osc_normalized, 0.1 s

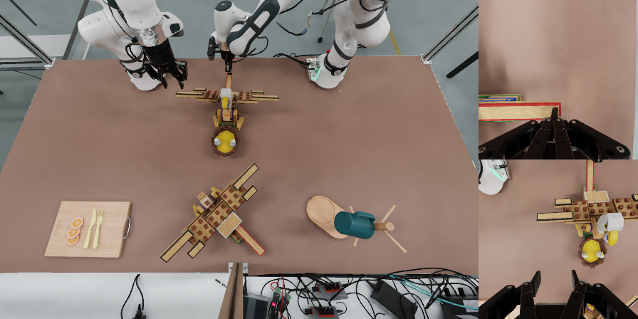R 337 -218 375, 8 0 -100, 7 100 1, 57. L -9 -40 75, -1 1 -100, -100 7 1, 0. Camera 827 28 939, -34 -2 -94, 0 100 -2

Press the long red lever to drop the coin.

[0.000, 0.003, 0.000, 0.000, 0.000, 0.000, -0.27, -0.002, -0.001, -0.024, 0.000, 0.000, 0.000, 1.00]
